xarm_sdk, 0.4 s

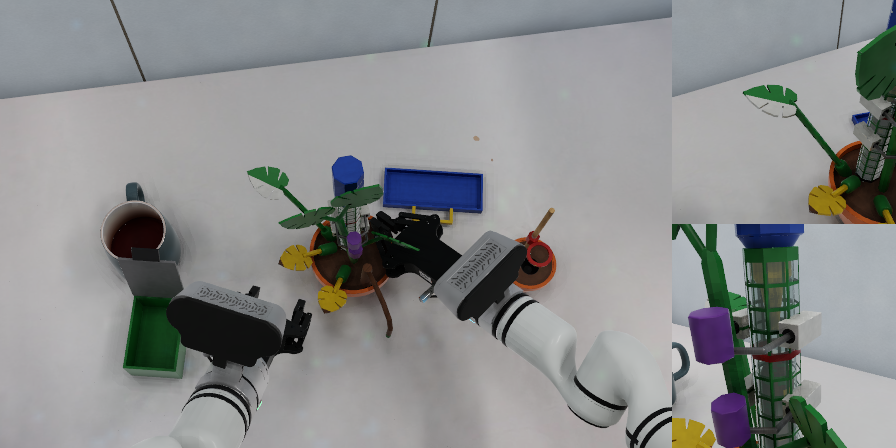R 461 -71 65, 73 57 -37, 62 -79 0, 5. L 355 61 131, 65 -25 -72, -39 -92 -3, 46. Camera 102 23 1030, 35 -4 -94, -11 -99 0
right.set_servo_cartesian([461.2, -71.1, 64.6, 179.3, -68.2, 38.7])
right.set_gripper_position(71)
left.set_servo_cartesian([354.7, 60.5, 131.4, -177.6, -44.1, -24.4])
left.set_gripper_position(627)

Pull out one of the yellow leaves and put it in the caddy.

right.set_servo_cartesian([461.3, -71.1, 64.7, 179.4, -68.2, 38.6])
right.set_gripper_position(0)
left.set_servo_cartesian([346.4, 31.4, 126.2, -178.1, -39.4, -26.7])
left.set_gripper_position(648)
